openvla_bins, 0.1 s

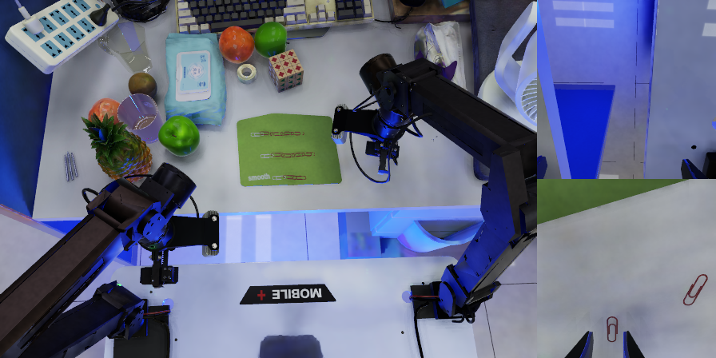R 223 -65 898, 2 34 94, 19 -93 33, 20. L -183 116 801, -1 31 95, 3 95 -31, 87. Camera 871, -1 -32 -95

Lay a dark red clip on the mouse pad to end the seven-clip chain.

130 129 128 128 128 128 59 128 128 128 128 128 128 254
